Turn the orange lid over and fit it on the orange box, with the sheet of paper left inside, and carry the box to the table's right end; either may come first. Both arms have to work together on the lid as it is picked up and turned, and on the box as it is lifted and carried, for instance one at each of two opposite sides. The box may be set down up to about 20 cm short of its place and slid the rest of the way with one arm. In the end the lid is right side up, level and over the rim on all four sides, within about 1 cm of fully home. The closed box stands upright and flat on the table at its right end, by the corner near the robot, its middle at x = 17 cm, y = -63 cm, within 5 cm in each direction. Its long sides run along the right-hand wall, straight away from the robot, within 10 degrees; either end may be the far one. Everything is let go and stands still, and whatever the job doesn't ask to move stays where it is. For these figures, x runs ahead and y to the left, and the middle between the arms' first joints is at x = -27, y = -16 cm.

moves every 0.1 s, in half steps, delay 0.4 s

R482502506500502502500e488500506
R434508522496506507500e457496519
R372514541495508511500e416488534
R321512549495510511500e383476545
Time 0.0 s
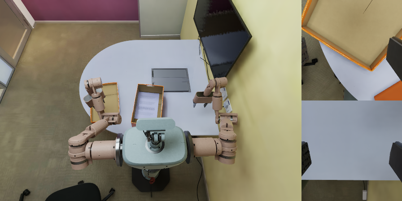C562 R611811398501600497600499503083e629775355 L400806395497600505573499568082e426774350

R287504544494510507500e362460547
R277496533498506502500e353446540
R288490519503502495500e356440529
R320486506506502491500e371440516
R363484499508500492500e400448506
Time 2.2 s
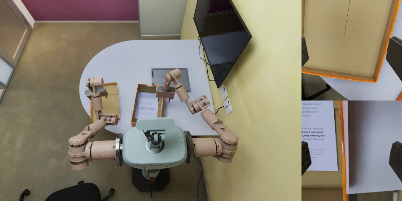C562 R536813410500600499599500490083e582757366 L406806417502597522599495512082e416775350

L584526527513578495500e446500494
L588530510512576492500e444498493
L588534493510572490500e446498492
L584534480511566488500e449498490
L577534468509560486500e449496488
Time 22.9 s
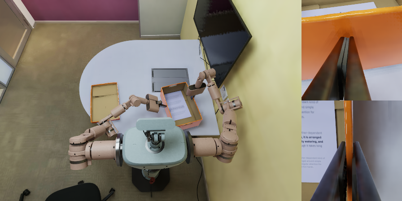C562 R601822423501600499596499526003e634755366 L541824402582557508509500400000e423781347

R498504498 L502504500
R498504500 L502504500
R496506499 L500504500
R496506499 L500504500
R498504500 L500504500
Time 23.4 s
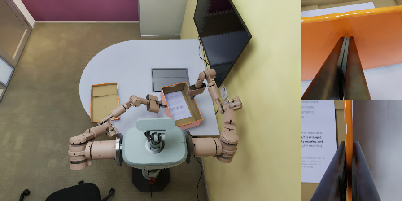C562 R601823424502600499596499527003e635756366 L542825402582557507509500400000e423781347

R498504500 L500506500
R497504497 L502504500
R497506497 L502504500
R496504499 L500504500
R496504499 L500504500
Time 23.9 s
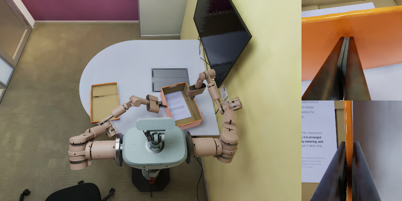C562 R601824424502600499596499527003e635756366 L542826402582556507509500400000e423781346

R496506499 L500506500
R496506499 L500506500
R496504499 L500504500
R496504499
R496502499
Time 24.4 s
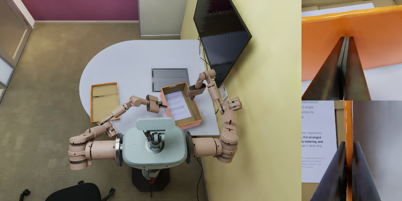C562 R602825424501600499596499527003e635756365 L542827402583556507509500400000e424781346

R496502499
R496504499
R496502499
R496502501
R496504501
R496502499
R496502501
R496502501
R496502499
R496502499
R496502501
R496502501 L490502498
R496502499 L483502494
R496502499500498500524 L479500493
R500502500500500500523 L479500495
R500492500500500500513 L477494495
R500480498 L477488495
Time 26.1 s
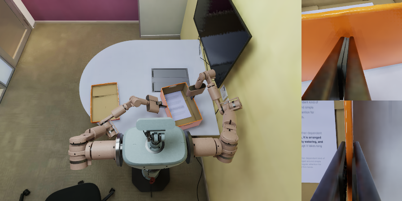C562 R601825424501600500596499528003e634756365 L541827402583556508509500400000e422782346

R500476500 L479482495502500500529
R502474502 L482480496502500500529
R500478500 L486484497500500500511
R500478500 L486484497500500500529
R502474500 L486478497500500500529
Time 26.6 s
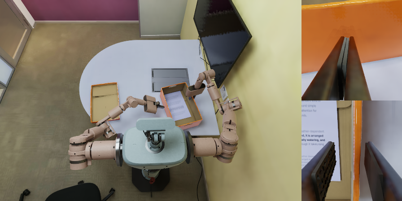C562 R600822424501600499596500529029e634756366 L535823400583556508509500400023e417783345

R502476502 L486480497500500502508
R502476502 L488480497500500502525
R502474500 L490476498502500500525e495504495
R500476502 L490478500502500500507e497504493
R500488502 L494488499
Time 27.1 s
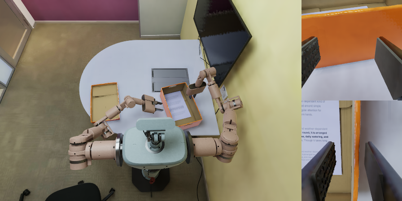C562 R600816423501600499596500529029e634753367 L532819398583556507509499400066e413783344

hold
hold
hold
hold
L486508517500496502500e498500500
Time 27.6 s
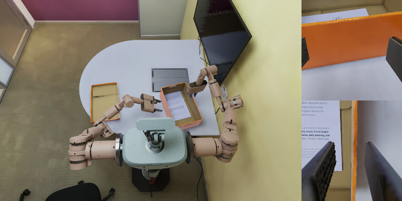C562 R600813424501600499596500529029e635751368 L530815398582556508509501400081e412783344

L447526560497484512500e490494506
L388546612495470521500e483486512
L326558653493458531500e473480519
L268564673487444538500e468472523
L216558665481434539500e464468525
L176550635475426537500e460466524
L306522569487454522500e475480513
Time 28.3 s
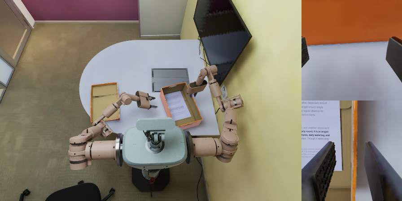C562 R600813424501600499596500529029e635751368 L501827423566571523535498406081e408780347

L302516539483452519500e477478513
L214522523470428524500e469466520
L182524481462418524500e463462520
L228510444463424516500e465460519
L281506417465430510500e470464514
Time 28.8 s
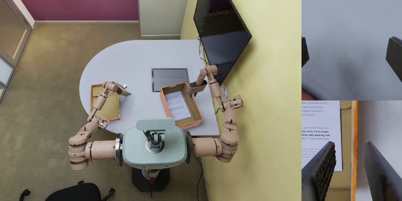C562 R600813424501600499596500529029e635751368 L443837447532589534575498434081e400773352

L335504405466440505500e475468513
L385500410471452502500e479472510
L428498430480464499500e486480507
L462498459488480499500e491490502
L487498485496494499500e496494501
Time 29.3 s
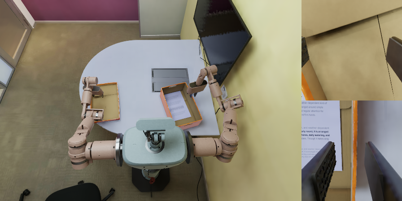C562 R600813424501600499596500529029e635751368 L375841431501599510600500498081e393766355

L497498497
hold
hold
hold
R498498500500502502500 L500512500500500500476
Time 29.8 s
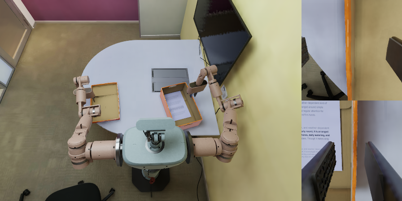C562 R600813424501600499596500529029e635751368 L365840421500600500599500515081e391762356

R494498499498504502500 L500522500500500500476
R484498496496510501500 L500526500500500500480
R477496495495514503500 L500526500500500500486
R472494496495514503494 L500526498500500502482
R474494496495514503494 L500528500500500502486
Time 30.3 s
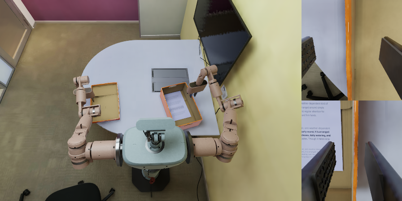C562 R600812424500600499596500527029e634751368 L365842422500600500599500515060e391762356

R472494496495514505494 L500528500498500500481
R475494494493514503495 L500526500498498500484
R475496494493512503495 L500514500500500500474
R472496496495512503500 L500502500502500500478
R472496496495514503495 L500500500500500500491
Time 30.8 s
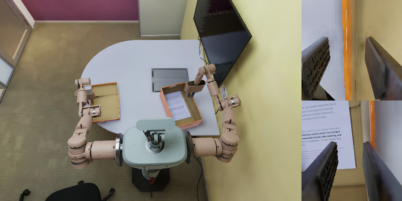C562 R592811422497600494599504512022e629751370 L366851421500600499599500515024e391762356

R473494494495514505500 L498500500500500500491
R473494494495514505495 L503498497500500500491
R474496496495512503500 L508500492
R479498495496510501500 L515500487
R482498496496508501500 L522502483
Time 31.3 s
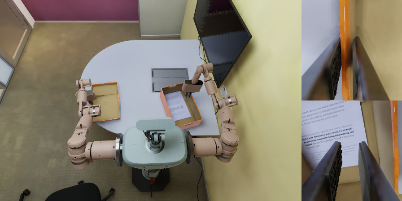C562 R586810421493599489600507499015e624750372 L366851422500600500599500515009e391763356

R482498496495508503500 L525502481
R488498497498506502500 L515502487
R488498497498506502495 L515504487
R484498496498506502495 L520502482
R484498496498508502500 L525502479
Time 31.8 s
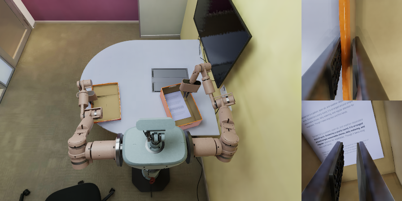C562 R581809420490599486599509490012e620750373 L370850419500600501599500517009e394769353

R490498500 L518502486
R488500499498504502500 L517504488
R484500496498506502500 L520502484
R482498496498508502500 L523502481
R490500498 L515502487
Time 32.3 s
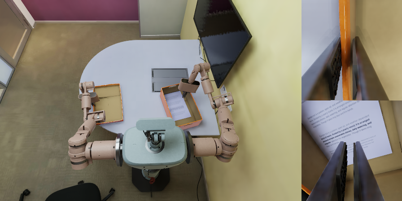C562 R578809419488598485598509484005e618750373 L374850416500600501599500517009e398774349

R490500498498504502495 L517502488500504500491
R486498497497506503495 L522502484
R482498496497508503500 L525504481
R488500497 L517502488
R488500497498504502500 L517502488
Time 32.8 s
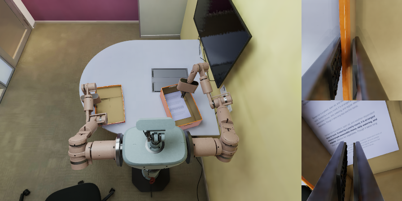C562 R575809419486598484597510479000e616750373 L379850412500600501599500516009e402778346

R484500496498506502500 L522500484
R482500496498508502500 L524502483
R488500497 L517502488
R488500497498504502500 L517502488498504500491
R486500497498506502500 L522500486
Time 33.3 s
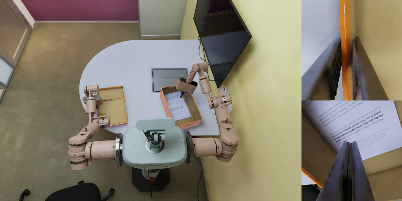C562 R571808418484597483596511473000e614750373 L384850409500600501599500516009e406782343

R484500496498506502500 L526502485
R489500495 L517502488
R488500497498504502500 L517502488
R486500497496508501500 L523502487
R482500496498508502500 L526502485e502514482
